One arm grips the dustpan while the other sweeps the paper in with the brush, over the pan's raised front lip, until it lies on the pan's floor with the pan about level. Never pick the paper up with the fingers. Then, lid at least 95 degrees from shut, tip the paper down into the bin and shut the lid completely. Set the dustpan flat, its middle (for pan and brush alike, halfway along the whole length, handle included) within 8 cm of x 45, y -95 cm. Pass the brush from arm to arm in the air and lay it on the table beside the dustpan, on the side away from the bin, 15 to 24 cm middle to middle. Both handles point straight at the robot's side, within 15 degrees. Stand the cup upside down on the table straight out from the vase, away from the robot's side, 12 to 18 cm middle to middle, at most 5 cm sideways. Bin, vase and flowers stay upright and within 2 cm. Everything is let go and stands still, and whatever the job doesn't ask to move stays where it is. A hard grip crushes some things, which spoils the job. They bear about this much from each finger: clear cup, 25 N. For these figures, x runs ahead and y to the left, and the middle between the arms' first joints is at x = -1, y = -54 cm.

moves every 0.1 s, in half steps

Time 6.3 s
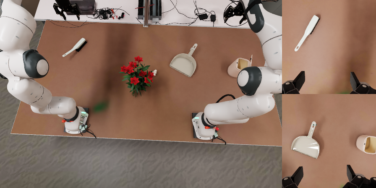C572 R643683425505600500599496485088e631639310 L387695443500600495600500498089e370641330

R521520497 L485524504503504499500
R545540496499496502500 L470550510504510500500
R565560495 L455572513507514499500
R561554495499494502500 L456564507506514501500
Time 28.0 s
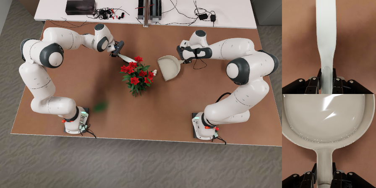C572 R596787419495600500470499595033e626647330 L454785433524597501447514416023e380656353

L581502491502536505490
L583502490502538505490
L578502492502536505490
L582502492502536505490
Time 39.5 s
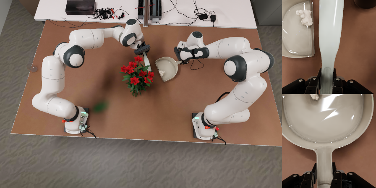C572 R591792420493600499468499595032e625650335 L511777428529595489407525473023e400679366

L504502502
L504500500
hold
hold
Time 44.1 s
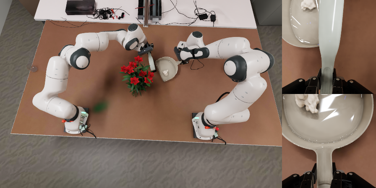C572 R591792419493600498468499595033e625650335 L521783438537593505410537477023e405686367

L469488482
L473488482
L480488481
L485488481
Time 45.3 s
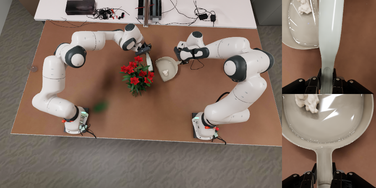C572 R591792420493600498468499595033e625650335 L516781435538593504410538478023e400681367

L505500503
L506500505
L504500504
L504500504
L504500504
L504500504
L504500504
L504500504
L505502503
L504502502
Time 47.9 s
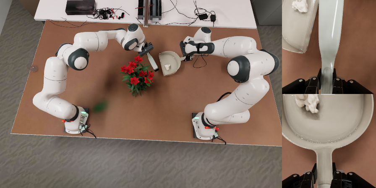C572 R599785424486599500487498599033e628648332 L517780436531595508417531454023e405679364

R537460472497554501490 L459468502497444519490
R539462466498556499490 L457470501497444519490
R543462468498558499490 L455472500495444518490
R543462468500558500490 L456474498494444517490
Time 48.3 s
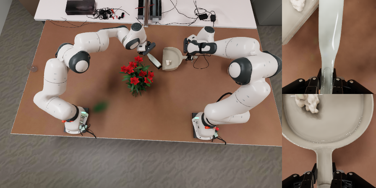C572 R602782424487599502511500599033e628646329 L513777435522597511428524435023e408676360

R542462470500558500490 L454476497495442515490
R539462471500560500490 L454476494493442514490
R539464472503560499490 L453478492494442512490
R536464473503560499490 L452476489492442512490
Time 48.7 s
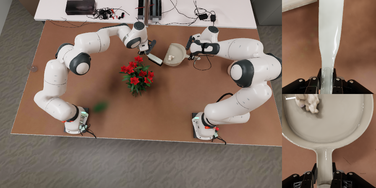C572 R608778422489599505543500590033e629644324 L509774433512599511448515416023e409674356

R536464473503558499490 L451478486490442511490
R535464475503558499490 L447478485490442511490
R535464475501556498490 L446478482490442511490
R535464475501556498490 L446480482491442509490
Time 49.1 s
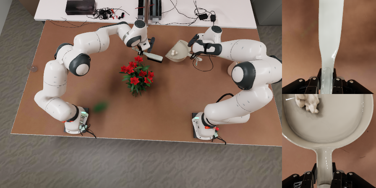C572 R613774422491599507568501574032e629642320 L504772430505600506472507404023e410672355

R536464473502556496490 L446480479489442508490
R539464472500556496490 L443482476489442508490
R539464471500556496490 L439484474489442508490
R540464469498556495490 L437486470489442508490
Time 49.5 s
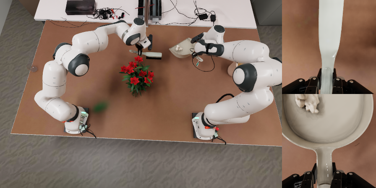C572 R616771422494599509586501551033e629641317 L500770426502600499498499400023e409670353

R540464469498556495490 L434488467488442505490
R540464469498556495490 L430488465488442505490
R539464471497556496490 L427488463489442504490
R542466470497556496490 L422488463489442504490
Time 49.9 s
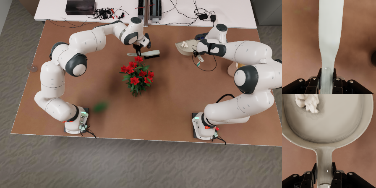C572 R620768421497600509597501523032e629640314 L495770422503600492524492403023e407666352

R542466470497556496490 L433490473492456503490
R543466472498556495490 L444492483496472503490
R543464472498554495490 L457494492501484503490
R542464474498554495490 L466498496503488504490
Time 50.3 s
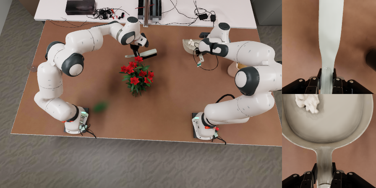C572 R624765420500600508600501494033e629640312 L491769419503599489534488407023e404663350

R542462474497556496490 L471498499503490504490
R544462475497556496490 L473498500504490502490
R547462479497556496490 L475498501504492502490
R547462481497556496490 L480498499
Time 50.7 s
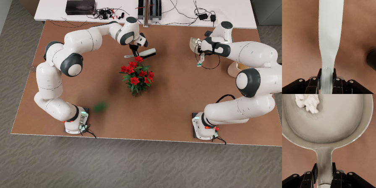C572 R628762419502600507594501466032e629639310 L489768419503599490538490408023e403662349

R547460483497556496490 L486500497
R546460485497556496490 L494502499
R546460485497556496490
R546462485497556496490 L504504502
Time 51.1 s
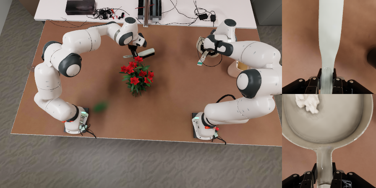C572 R632758418503600505580501440032e630639308 L487768418503599490539490408023e402660348

R547462483497556496490 L505504503
R547462483497556496490 L504502504
R547462483497556496490 L504502504
R545462482497556496490 L504502504
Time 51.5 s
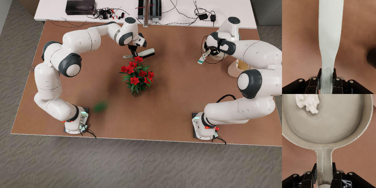C572 R636755418503600502559500420032e630638307 L487768418503600490539490408023e402660348

R544462484499556497490 L504502504
R544462484499556497490 L504502504
R542462483499556497490 L504502504
R543462481497556496490 L504502504
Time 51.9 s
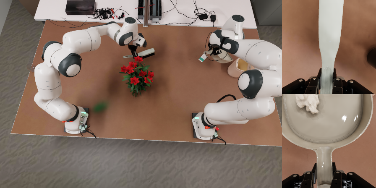C572 R641752418503600501534500406032e631638306 L487768418503600490539490408023e402660348

R541462480499556497490 L504502504
R540462482498556499490 L504502504
R541462480498556499490 L504502502
R541462480498556499490
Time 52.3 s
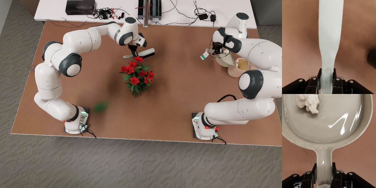C572 R645749417503600499506499400032e631638305 L488768419503599490539490409023e402661348

R543460481498554504490
R544458480499552506490
R549454478502544514490
R551450474504538522490
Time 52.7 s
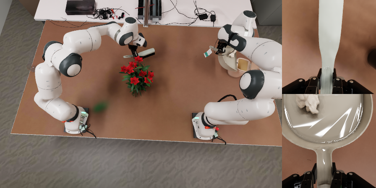C572 R651745417500600499481499402032e632638304 L488769419503600491539490408023e402661349

R560440470505526534490
R569432465508516542490
R555442472509506536490
R559446472512500538490
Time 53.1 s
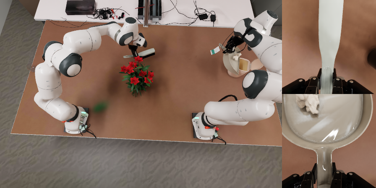C572 R661738414482598503472498404032e635637302 L488769419503600491539490408023e402661349

R559452472513498540490
R547462474511496535490
R560460474512496538490
R566460480512496542490
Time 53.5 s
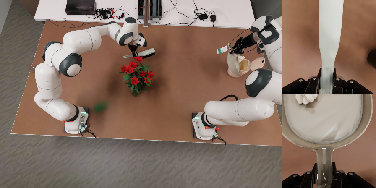C572 R669732409465593508472498404032e637638301 L488769419503600491539490408023e402661349

R554468487511498537490
R565464490513498540490
R567458491513498545490
R551464497513496536490
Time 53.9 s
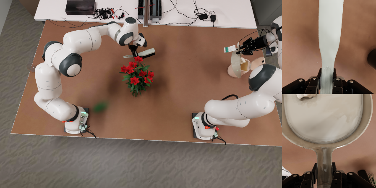C572 R678727406448584513472498404032e642639305 L488769419503600491539490408023e402661349

R564460494514496539490
R566458493516498544490
R552464495513498536490
R569468492514498539490
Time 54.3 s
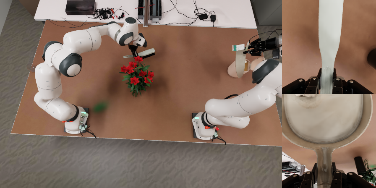C572 R686722403433572517473498404032e650642311 L488769419503600490539490408023e402661349

R577470490516498544490
R559474494513498536490
R574478490516498539490
R582476488517498542490
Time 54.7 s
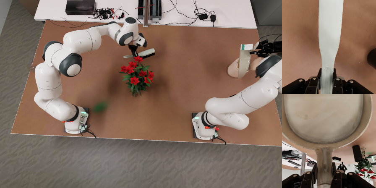C572 R694719401421558521473497404032e659648318 L488769419503600490539490408023e402661349

R564478492516498535490
R573486488515498537490
R571490489516498535490
R566490489516498535490
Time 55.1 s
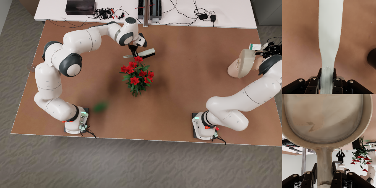C572 R702718399413544523473497404032e669655323 L488769419503600490539490408023e402661349

R554492491513498527490
R549492491513498522490
R541488494512498520490
R537484494512498520490
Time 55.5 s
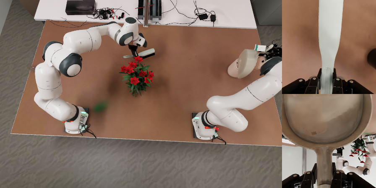C572 R709719398408532524474498403032e679664326 L488769419503600490539490408023e402661349

R535482493511498519490
R533484492509500518490
R533484492509500518490
R531484491507502517490
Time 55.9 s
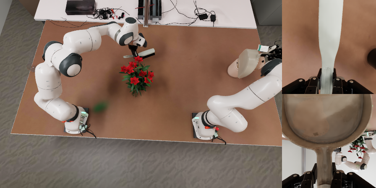C572 R712719397406526524475499403032e684669326 L488769419503600490539490408023e402661349

R531484491507502517490
R526484493506502514490
R521482495505502512490
R515482496504502509490
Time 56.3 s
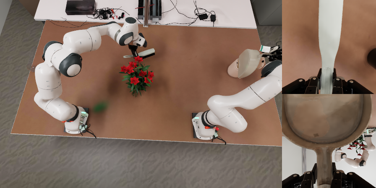C572 R715719396405522524475499403032e687672326 L488768419503600490539490408023e402661349

R511480496505502507490
R510480498504502506490
R509480496504502506490
R509484496504502506490
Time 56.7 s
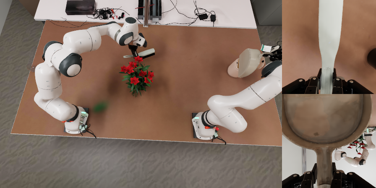C572 R715718397405521524475500403032e687673326 L488768419503600490539490408023e402661349

R509492496
R505498498
hold
R498502504
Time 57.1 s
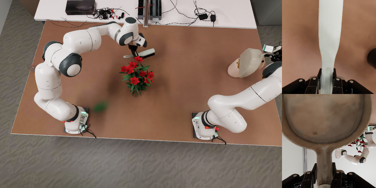C572 R717717396405518525474501403032e689674325 L488768419503600490539490408023e402661349

R496500504
R496500503
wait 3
R471490508496500489490
R445480515493500479490
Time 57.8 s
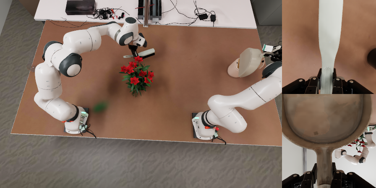C572 R716717396405518525475501403032e689674325 L488768419503600490539490408023e402661349

R419470522489502468490
R428474513490502470490
R416474507489504468490
R411480500489504468490
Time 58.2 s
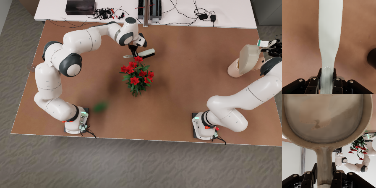C572 R708712402407530522477500403032e680665326 L488768419503600490539490408023e402661349

R406488500489506465490
R396496501489504463490
R390500500489504461490
R391506499489504461490
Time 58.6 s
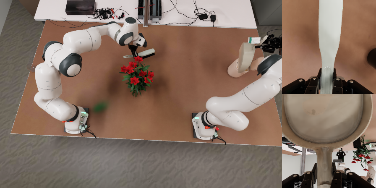C572 R694709407415548521475499403032e664652322 L488768419503600490539490408023e402661349

R391514494491500460490
R391520490491496460490
R406522486494494463490
R412538480496484464490
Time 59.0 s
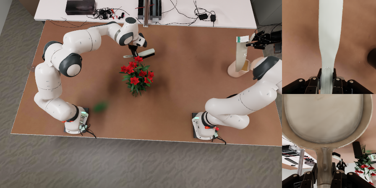C572 R681709410423561517477498403032e653644316 L488768419503600490539490408023e402661349

R418552472496474464490
R422568468497464465490
R425576467499456466490
R429578464504450466490
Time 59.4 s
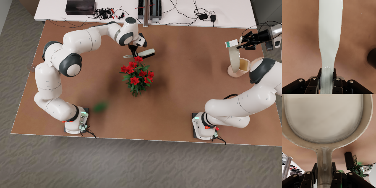C572 R667717409431573502493497400032e646642313 L488768419503600490539490408023e402661348

R433578464505448467490
R436576463510446467490
R437572461510446467490
R438570460512444468490
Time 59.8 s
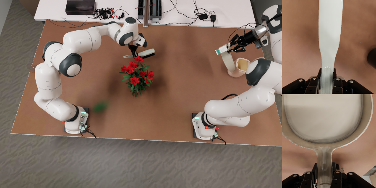C572 R656728407442581488517497402032e642641314 L488768419503600490539490408023e402661348

R438568460514444469490
R439568460516444468490
R442568460518444469490
R442568460520442470490
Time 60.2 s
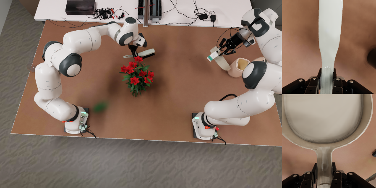C572 R646736406454587479537497407032e638640313 L488768419503600490539490408023e402661348

R445566459522442471490
R446564460523440471490
R448564460522440473490
R447562462524440474490
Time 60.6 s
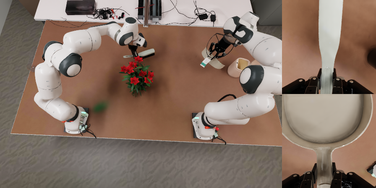C572 R634748403471593476561499421032e634639310 L488768419503600490539490408023e402661348

R449562463526440475490
R450560466528440476490
R450558466528438476490
R452556467529438479490
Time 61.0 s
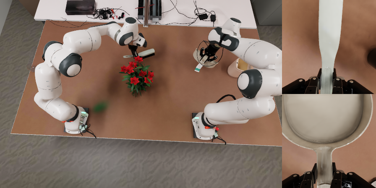C572 R624757401483596479576500435032e630638307 L488768419503600490539490408023e402661348

R452554467530438480490
R453554469531438482490
R453552469531436482490
R453552469532436485490
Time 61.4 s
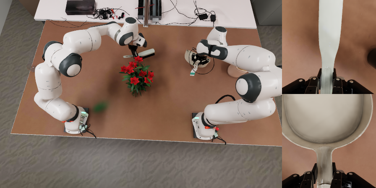C572 R612768399494599489591501459032e627638305 L488768419503600490539490408023e402661348

R452550471532436485490
R451548473533436488490
R449548472533436488490
R469552478525450490490
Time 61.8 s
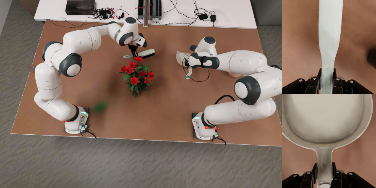C572 R603777396499600502598501482032e625638305 L488768419503600490539490408023e402661348

R487560482518464491490
R503562490510476494490
R508564497507482495490
R508556502506484496490
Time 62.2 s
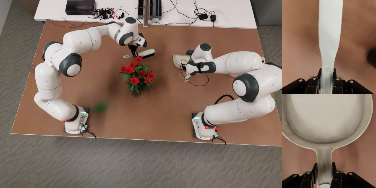C572 R601785394500600505599500490032e624639309 L488768419503600490539490408023e402661348

R507548504506486496490
R510536503506488496490
R510526503506488496490
R508518502506488496490
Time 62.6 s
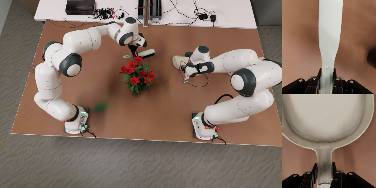C572 R601791394500600505600500490032e624641315 L488768419503600490539490408023e402661348

R508516502506488496490
R508510502506488496490
R508508502506488496490
R508504502506488496534
